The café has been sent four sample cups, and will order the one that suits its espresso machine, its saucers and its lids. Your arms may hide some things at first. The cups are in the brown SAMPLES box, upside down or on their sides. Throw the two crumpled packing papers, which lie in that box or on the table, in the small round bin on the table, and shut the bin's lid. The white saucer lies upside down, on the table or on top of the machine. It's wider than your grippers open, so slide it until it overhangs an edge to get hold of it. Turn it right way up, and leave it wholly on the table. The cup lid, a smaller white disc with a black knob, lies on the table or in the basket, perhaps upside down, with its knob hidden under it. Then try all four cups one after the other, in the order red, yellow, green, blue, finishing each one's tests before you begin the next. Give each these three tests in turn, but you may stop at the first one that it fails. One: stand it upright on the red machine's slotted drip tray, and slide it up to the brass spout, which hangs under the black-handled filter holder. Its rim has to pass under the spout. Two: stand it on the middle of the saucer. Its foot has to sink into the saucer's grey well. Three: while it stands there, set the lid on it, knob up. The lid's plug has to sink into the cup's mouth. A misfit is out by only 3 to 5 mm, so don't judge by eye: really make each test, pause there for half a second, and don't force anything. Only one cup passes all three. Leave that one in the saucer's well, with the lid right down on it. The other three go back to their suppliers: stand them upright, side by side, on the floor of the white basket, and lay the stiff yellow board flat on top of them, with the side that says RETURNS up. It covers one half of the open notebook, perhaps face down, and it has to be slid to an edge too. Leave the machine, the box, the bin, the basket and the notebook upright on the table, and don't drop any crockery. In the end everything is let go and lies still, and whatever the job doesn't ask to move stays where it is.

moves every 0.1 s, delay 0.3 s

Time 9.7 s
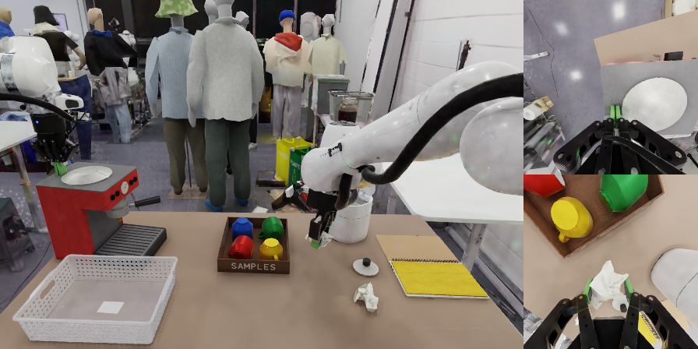C524 R544639446493600504553500585063e586529339 L362597463500600500599500484000e388531345

R502473499
R504485504502508500490 L502500500
R506489511504516500490 L503500499
R508486513505518500490 L503500499
R507489510504518500490 L503500499
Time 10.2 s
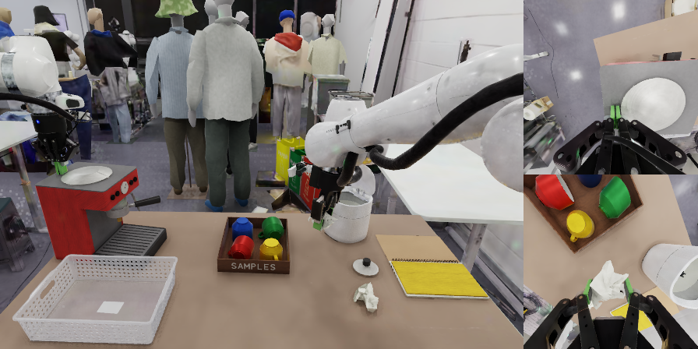C524 R545626447493600506558499582063e588527334 L362597463500600500599500484000e388531345

R507496511505518499490 L504499499
R507497513505518499490 L505500499
R507496512505518500490 L505500498
R508495513505518500490 L505501498
R507494513505518500490 L506501498
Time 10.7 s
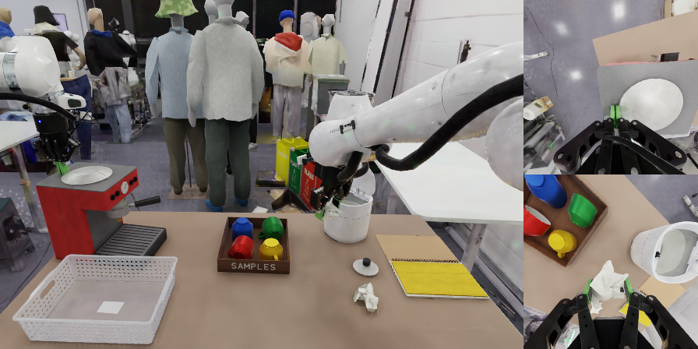C524 R549621453496599516581494559063e589526333 L364596463500600500599500484000e388531345

R506495512505518500490 L507501498
R507495513505518500490 L508502498
R508495513505518499490 L509502498
R507495512505518500490 L509503498
R506494512505518500490 L510503498
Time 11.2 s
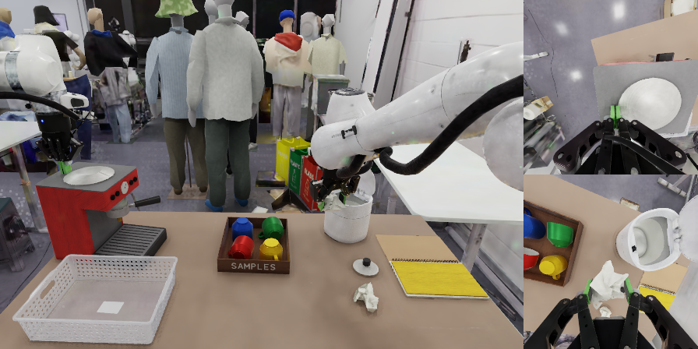C524 R553619459503597524596490528062e589527334 L366596462500600500599500484000e389530344

R507495512504518500490 L510503498
R507495513504518499490 L510504498
R507495513504518499490 L510504498
R507494512505519500490 L510504498
R507494512505519500490 L511504498
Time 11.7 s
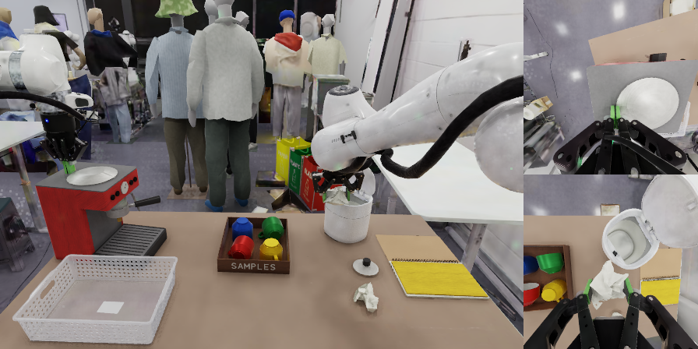C524 R557616466512595529599490494062e588527336 L369595462500600500599500484000e390530343

R508494512505518499490 L511505498
R507495512505518499490 L511505498
R507495512505518500490 L511505498
R507494512504518500490 L512505498
R507494512504518500490 L511505498
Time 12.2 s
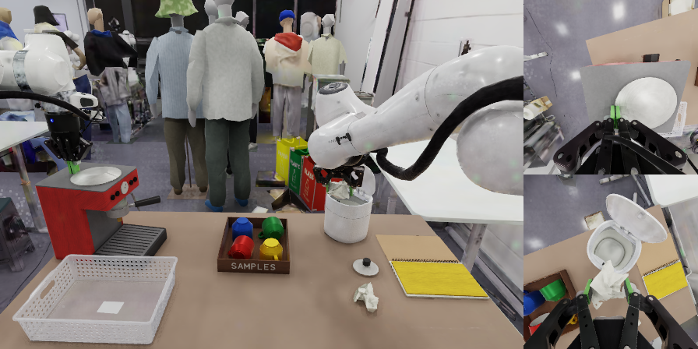C524 R561613472522592531591491460062e585530341 L372595461500600501599500484000e390529342

R507494513504518500490 L511506498
R507495512505518500490 L511506497
R508498513504518499490 L512506497
R509502513504517499490 L513506497
R509513513503511500490 L511506498
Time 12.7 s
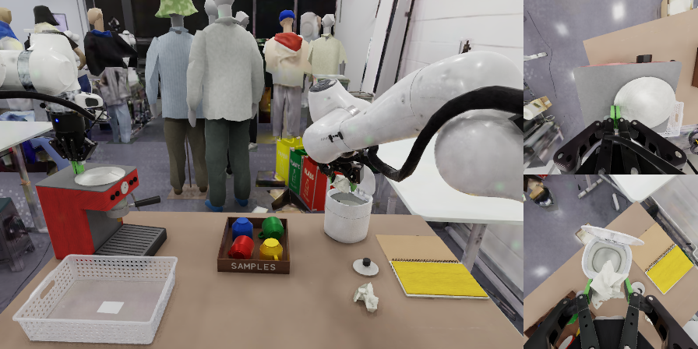C524 R566611478532590530573496432062e582533346 L376595461500600501599501484000e391529341

R509520510502504500490 L510507498
R508520506 L509507498
R505513504501501500490 L508507498
R503509503 L507507498
R502509503 L507507498
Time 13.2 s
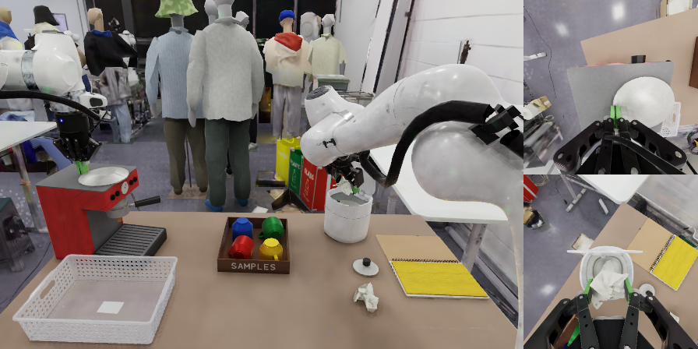C524 R570616483539588527558499419062e579538353 L379595460499600501599501484000e391529340

R503509503 L508507498
R503507503 L508507498
R502506502 L507507498
R501506502 L507507498
R502507503 L507507498
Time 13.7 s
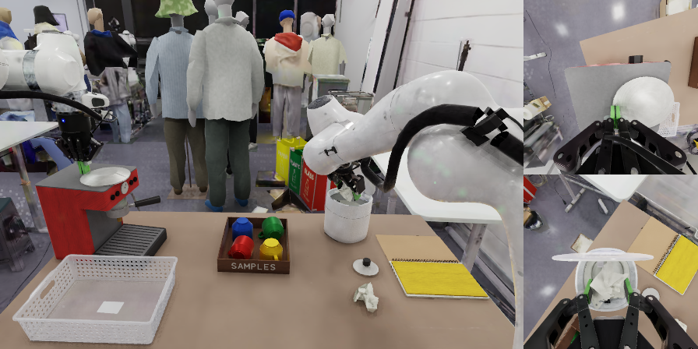C524 R573622485539588527557500418062e579539355 L380595460499600501599501484000e392528340

R502506502 L507507498
R500503501500500500515 L506507498
R499501500500500500515 L506507498
R499499501500500500515 L505507498
R499499500500500500509 L505507498
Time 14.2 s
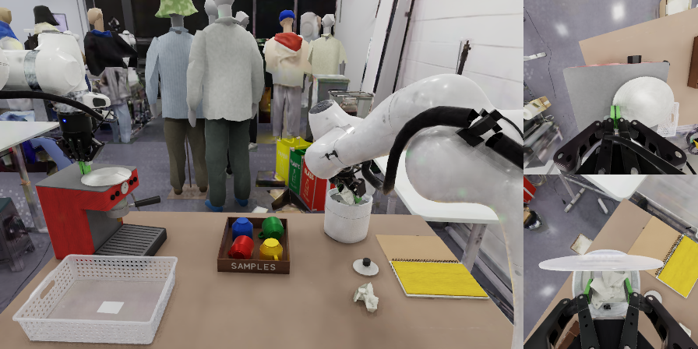C524 R574625486539588527557500418062e579540356 L381595460499600501599501484000e392528339

L505507498
L505507498
L505507498
L505507498
L505507498
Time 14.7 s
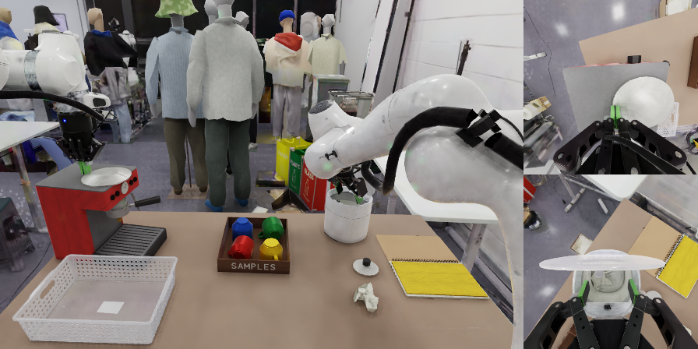C524 R574625486539588527557499418077e579540356 L381595460499600501599501484000e392528339

L505507498
L505507498
L505507498
L505507498
L505507498
L505507498
L505507498
L505507498
L505507498
L505507498
L505507498
L505507498
L505507498
L505507498
L505507498
R495488496 L502505499
R490476493 L499504500
R487472481499500501506 L496503501
R488478473498500502506 L494502502
R492488475498499502500 L495500502
R497500474498499503500 L496498502
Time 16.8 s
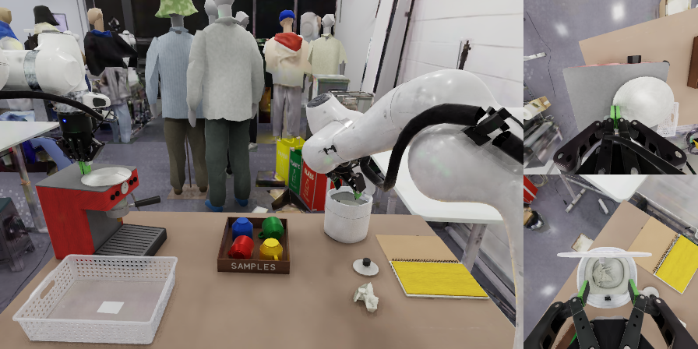C524 R571618483539588527557500418078e579538353 L380595460500600501599501484000e392528340

R500511471497499504500 L495497502
R501517466497499505500 L494498502
R500513466498498504500 L497500502
R500512466498499504500 L500501501
R500514467498499504500 L501502501
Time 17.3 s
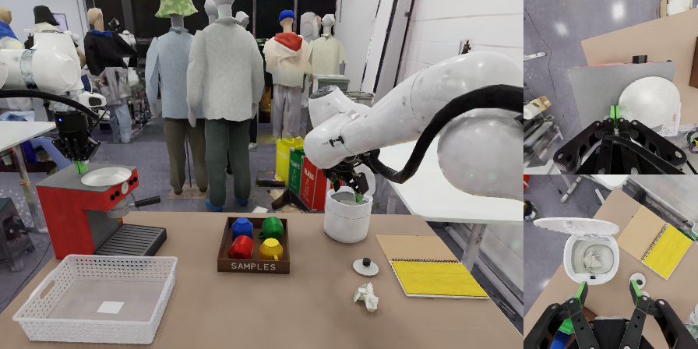C524 R568617469533591523558499419083e583531343 L377595461500600500599500484000e391529341

R500514468497499505500 L500503501
R500514467497498505500 L500503501
R500513467497498504500 L500503501
R500514467498499504500 L500503500
R500514467497499504500 L500503500
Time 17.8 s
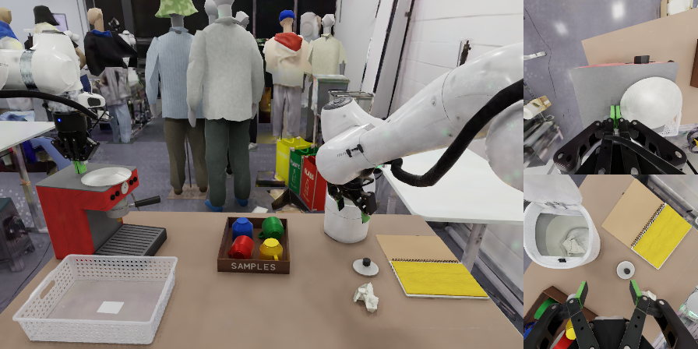C524 R568623453527594519560499420083e589526333 L377595461500600500599500484000e391529342

R500513467497499505500 L500503501
R500513467497498505500 L500502501
R499513467498498505500 L500502500
R500514467498499504500 L500502500
R500513468498499504500 L500502500
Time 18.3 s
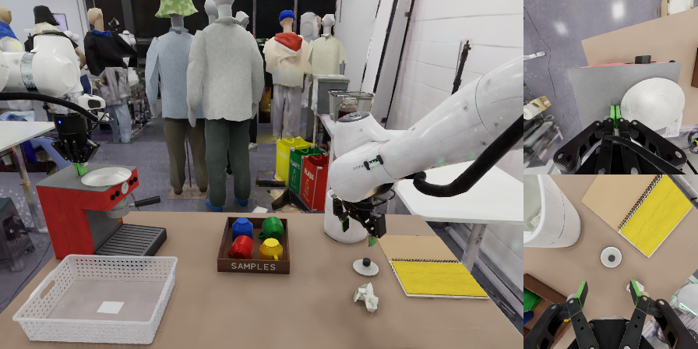C524 R568630434519597513562499421083e595523321 L377596461500600500599500484000e391529342

R500511471497499504500
R499509476498499504500 L500501500
R499507482499499503500 L500502500
R499505489
R500504491499499502500
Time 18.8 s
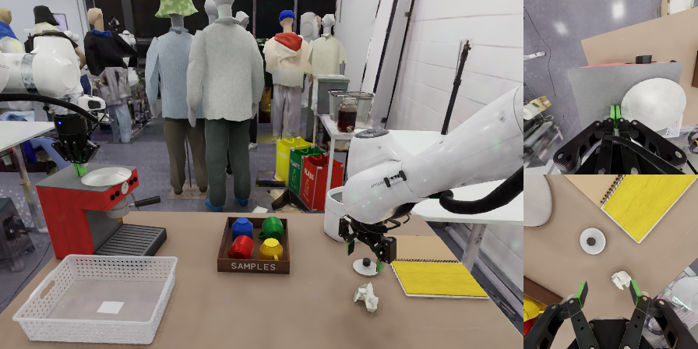C524 R568637417512599508563499422083e601522312 L377597461500600500599500484000e391529342

R500503492 L500502500
R500504491 L500502500
R500503493500500501500 L500502500
R499503494 L500503500
R499502495499500501500 L500503500
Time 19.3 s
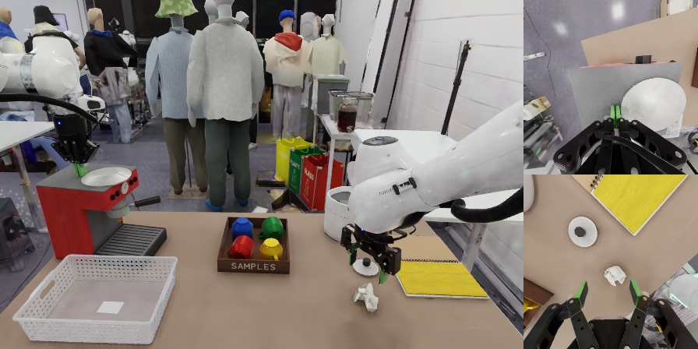C524 R568639411509599507564500423083e603522308 L377597461500600500599500484000e391529341

R499502494 L500503500
R500502495 L500503500
R500501497 L500503500
L500503500
L500503500
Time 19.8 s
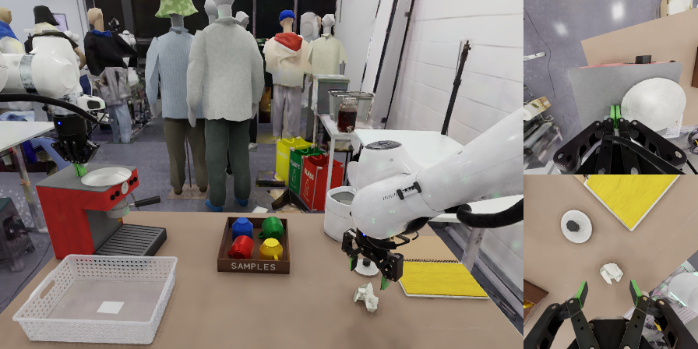C524 R568641407508600505564499423083e604522306 L377597461500600500599500484000e391529341

L500503500
L500503500
L500503500
L500503500
L500503500
L500503500
L500503500
L500503500
L500503500
L500503500
R500506498 L500501500
R500511497 L500499500
R499514496
R499513496
R500513497 L503499500
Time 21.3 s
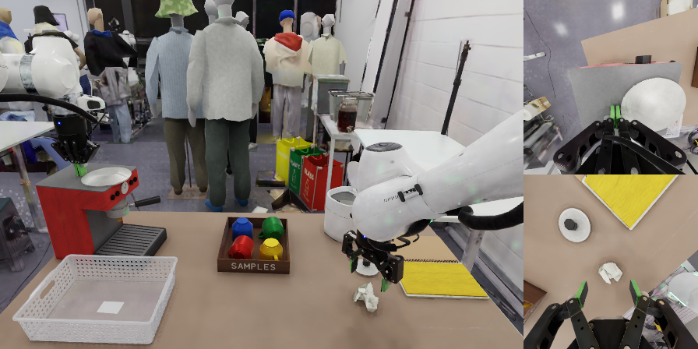C524 R567642407508600505564499423083e604522306 L377597461500600500599500484000e391529341

R500515498 L506499499
R501516499 L509499499
R501514500 L509499499
R501508500 L506500498
R501507500 L506500498
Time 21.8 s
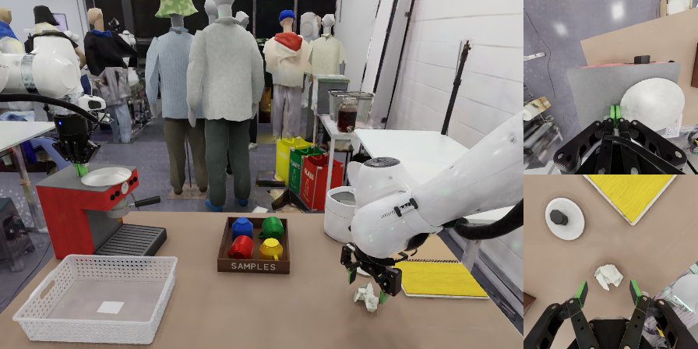C524 R567649405508600505564499423083e603522309 L378597461500600500599500483000e391529341

R501507500 L506500498
R502509500 L507499499
R502508501 L507500499
R502507501 L506500499
R501507501 L507500498
